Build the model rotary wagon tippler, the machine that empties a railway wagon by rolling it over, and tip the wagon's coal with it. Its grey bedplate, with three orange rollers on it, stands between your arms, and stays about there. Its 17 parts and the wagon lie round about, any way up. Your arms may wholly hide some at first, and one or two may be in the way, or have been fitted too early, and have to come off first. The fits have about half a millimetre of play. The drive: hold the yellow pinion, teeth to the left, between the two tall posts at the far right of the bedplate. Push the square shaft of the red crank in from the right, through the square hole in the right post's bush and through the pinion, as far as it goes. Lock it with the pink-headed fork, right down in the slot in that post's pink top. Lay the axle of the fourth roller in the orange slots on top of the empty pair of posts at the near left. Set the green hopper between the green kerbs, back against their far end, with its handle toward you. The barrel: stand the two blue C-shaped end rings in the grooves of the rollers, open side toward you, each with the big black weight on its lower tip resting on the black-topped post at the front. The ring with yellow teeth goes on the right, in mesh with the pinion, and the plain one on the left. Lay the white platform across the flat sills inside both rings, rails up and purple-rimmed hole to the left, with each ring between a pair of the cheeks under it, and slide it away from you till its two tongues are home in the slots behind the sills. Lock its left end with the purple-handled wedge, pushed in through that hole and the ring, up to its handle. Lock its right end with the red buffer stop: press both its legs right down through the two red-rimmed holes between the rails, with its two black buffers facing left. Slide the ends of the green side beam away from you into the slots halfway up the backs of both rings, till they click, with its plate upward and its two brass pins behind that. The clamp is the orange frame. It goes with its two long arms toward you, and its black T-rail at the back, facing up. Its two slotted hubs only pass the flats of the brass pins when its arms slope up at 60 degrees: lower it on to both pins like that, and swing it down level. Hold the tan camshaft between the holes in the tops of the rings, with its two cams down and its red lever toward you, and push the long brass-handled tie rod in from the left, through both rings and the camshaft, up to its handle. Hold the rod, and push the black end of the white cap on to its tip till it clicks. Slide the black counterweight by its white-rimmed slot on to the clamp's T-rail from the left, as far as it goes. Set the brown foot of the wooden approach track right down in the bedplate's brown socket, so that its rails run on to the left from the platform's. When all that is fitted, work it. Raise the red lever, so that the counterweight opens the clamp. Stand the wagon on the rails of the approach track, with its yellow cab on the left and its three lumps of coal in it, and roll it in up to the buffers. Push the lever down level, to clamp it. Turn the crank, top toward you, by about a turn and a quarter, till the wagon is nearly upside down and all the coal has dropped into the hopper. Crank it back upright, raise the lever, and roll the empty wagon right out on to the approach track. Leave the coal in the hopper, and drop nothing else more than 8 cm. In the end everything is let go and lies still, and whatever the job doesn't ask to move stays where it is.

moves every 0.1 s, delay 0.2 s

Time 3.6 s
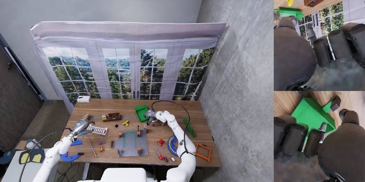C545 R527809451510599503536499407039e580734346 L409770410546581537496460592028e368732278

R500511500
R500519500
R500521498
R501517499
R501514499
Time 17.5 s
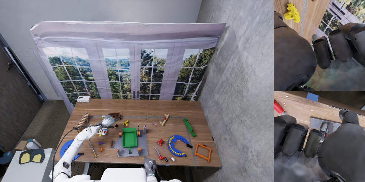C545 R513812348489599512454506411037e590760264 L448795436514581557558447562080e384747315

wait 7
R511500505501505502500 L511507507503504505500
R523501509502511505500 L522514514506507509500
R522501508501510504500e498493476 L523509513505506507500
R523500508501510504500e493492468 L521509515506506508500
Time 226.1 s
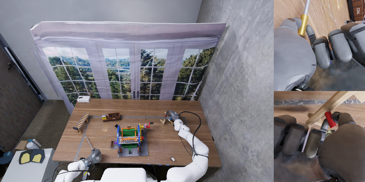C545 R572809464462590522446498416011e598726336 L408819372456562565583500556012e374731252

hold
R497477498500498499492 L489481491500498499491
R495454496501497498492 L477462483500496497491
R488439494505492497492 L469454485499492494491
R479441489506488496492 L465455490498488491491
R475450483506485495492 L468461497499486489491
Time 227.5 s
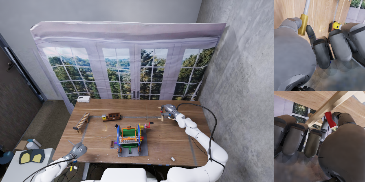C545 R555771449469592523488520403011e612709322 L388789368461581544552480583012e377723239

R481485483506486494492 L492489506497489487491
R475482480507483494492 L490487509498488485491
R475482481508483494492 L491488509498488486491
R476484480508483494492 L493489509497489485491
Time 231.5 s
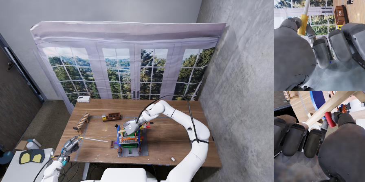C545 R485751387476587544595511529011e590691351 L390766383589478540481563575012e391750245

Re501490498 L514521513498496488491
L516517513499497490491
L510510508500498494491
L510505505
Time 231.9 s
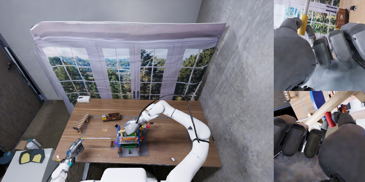C545 R485751387476587544595511529011e590689350 L393773386580462547490568572012e397755246

L511501505
L513501504
L511500503
Re500493499 L509500503
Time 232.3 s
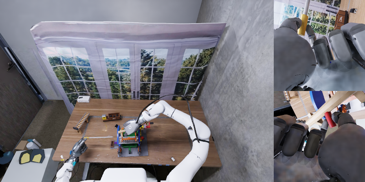C545 R485751387476587544595511529011e590689350 L398776388578459548492569572012e400758248

Re500492499 L508499503
L508499503
L508499503
L507499502
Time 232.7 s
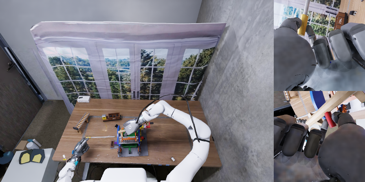C545 R485751387476587544595511529011e590687350 L401776389578459548492569572012e401759248

L504499501
L502499501
hold
hold
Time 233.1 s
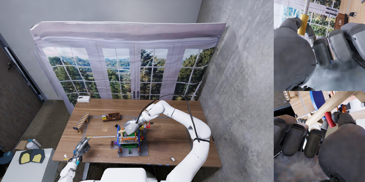C545 R485751387476587544595511529011e590687350 L403776389578459548492569572012e402759248

hold
hold
hold
hold
hold
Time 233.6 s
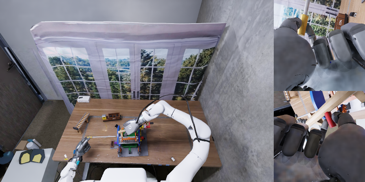C545 R485751387476587544595511529011e591687350 L403776389578459548492569572012e402759248

R499504500502504501492 L501500500502500499491
R498507500504507502492 L503500500504499500491
R499510497503508502492 L503501500
R498510496503508502492
R498510497504509502492
R498510496503509502492
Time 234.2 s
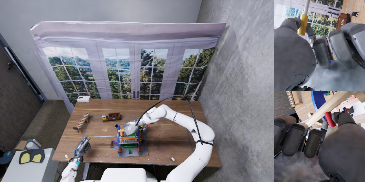C545 R484753388478584551597513520011e595689346 L404776389577458547491566574012e404760248

R498511496503507502492
R498511496503506501492
R499513497503505500492
R499513497503504500492
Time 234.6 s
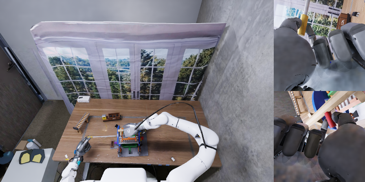C545 R483756388483580558598515508011e600693342 L404776389577457547491566575012e404760248

R500513497502503500492
R500513497502502500492
R500513498
R501513498
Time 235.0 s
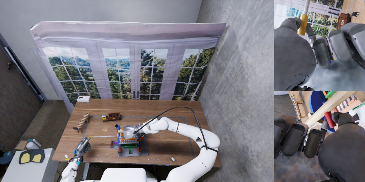C545 R483760388485577562599516504011e602696339 L404776389577457547491566575012e404760248

R502512499
R503510500
R503510500500500497492
R503509500500500495492
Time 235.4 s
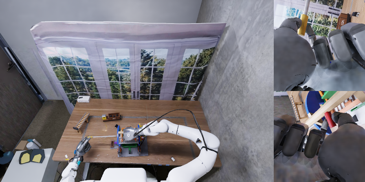C545 R483764387486576563599516503011e602698339 L404776389577457547491566575012e404760248

R502510500500500494492
R501510502500500494492
R500512501500500496492
R500512501
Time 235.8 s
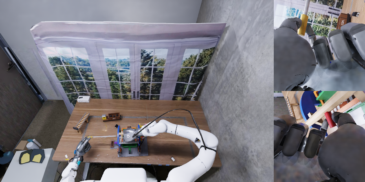C545 R484768387491577563599510503011e601698341 L404776389577457547491566575012e404760248

R500508501
R500507500
R500508501
R500509500
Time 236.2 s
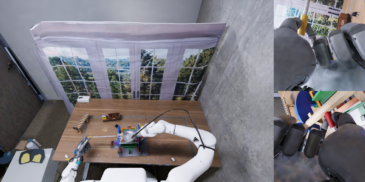C545 R484771387492577563600507503011e600699342 L404776389577457547491566575012e404760248

R500509500
R500509501
R500509501
R500506500e499508500
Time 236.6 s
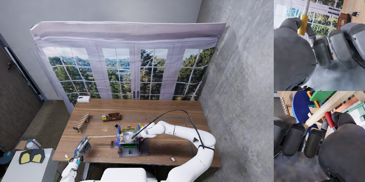C545 R484774387492577563600507503011e599701342 L404776389577457547491566575012e404760248

R500503500e499507500
hold
hold
R501501502
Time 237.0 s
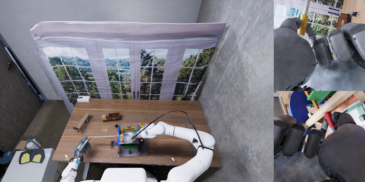C545 R483776387492578563600507503011e599703342 L404776389577457547491566575012e404760248

R501501502
hold
hold
hold
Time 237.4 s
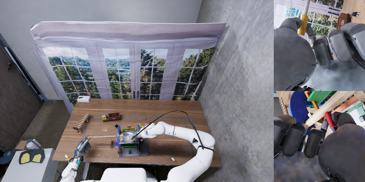C545 R484776387492577563600507503011e599703342 L404776389577457547491566575012e404761248

L503500500
R499501500499500500492 L506500500
L505500500
L505500500500499499491
L506501500
L506501499
L503500499
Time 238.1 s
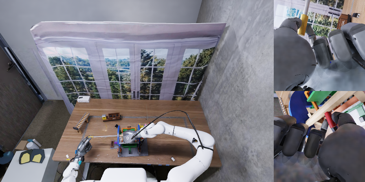C545 R484776387493578563600507503011e599703342 L406776390577457547491566575012e405761248

hold
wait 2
L504501500
L506501500
L506500500
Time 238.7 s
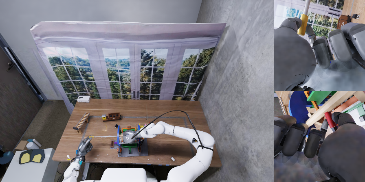C545 R483776387492578562600507503011e599703342 L407776389577457547491566575012e406761248

L506500500
L507500500
L506500500
L503501500
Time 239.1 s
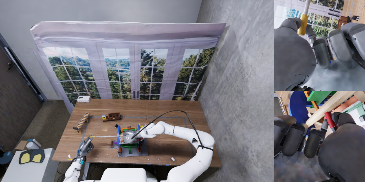C545 R483776387493578562600507503011e599703342 L409776390577457547491566575012e407761247

hold
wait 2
L515501500
L529501500
L538501500500500498491
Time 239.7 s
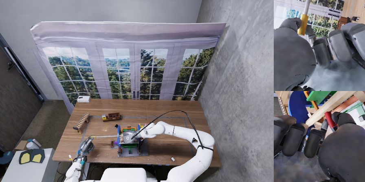C545 R484776387493578562600507503011e599703342 L411776390577457548491566575012e408761247

L538500500
L538499501
L539499501
L536500501
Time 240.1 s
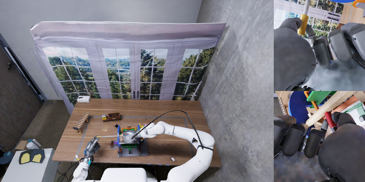C545 R484776387493578562600507503011e599703342 L424776390576456548491566575012e413763245

L530500500
L524500500
L515500500
L512500500
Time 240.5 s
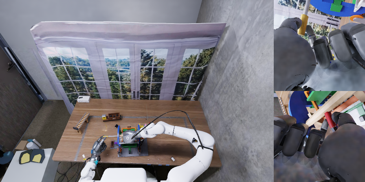C545 R483776387493578562600507503010e599703342 L437776391576456548491566575012e418764245

L512500500
L512500500
L510500500
L510500501
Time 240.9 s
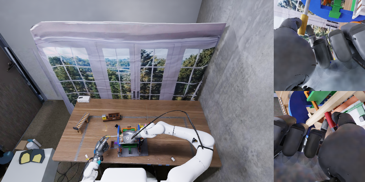C545 R483776387493578562600507503010e599703342 L441776391576456548491566575012e420764245

L510500501
L509500501
L509500500
L506500500
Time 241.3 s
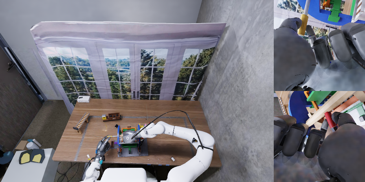C545 R484776387493578562600507503010e599703342 L444776391576456548491566575012e422765245

L503500500
hold
hold
hold
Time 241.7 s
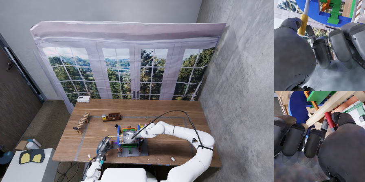C545 R484776387493578562600507503010e599703342 L446776391576456548491566575012e422765245

L504500501
L507500501
L508500501
L508500500
L504500500
L504500500
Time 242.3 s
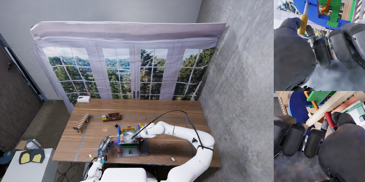C545 R483776387493578562600507503010e599703342 L449776391576456548492566575012e423765245

L506500501
L504500501
hold
hold
